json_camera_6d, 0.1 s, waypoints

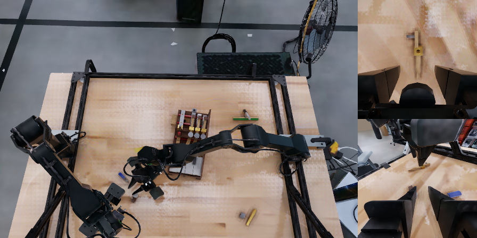R -173 264 979, -70 68 23, -61 -73 32, 23. L -257 333 937, -2 42 91, 52 -77 37, 52. Camera 1040, 2 -42 -91
{"right": {"position": [-0.173, 0.264, 0.979], "rotation": [-0.383, -0.080, -0.920, -0.608, -0.728, 0.317], "gripper": 0.023}, "left": {"position": [-0.257, 0.333, 0.937], "rotation": [-0.852, -0.483, 0.202, 0.524, -0.769, 0.367], "gripper": 0.052}}

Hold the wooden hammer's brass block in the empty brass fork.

{"right": {"position": [-0.173, 0.264, 0.979], "rotation": [-0.381, -0.080, -0.921, -0.609, -0.728, 0.315], "gripper": 0.023}, "left": {"position": [-0.257, 0.334, 0.938], "rotation": [-0.857, -0.475, 0.198, 0.514, -0.773, 0.371], "gripper": 0.051}}
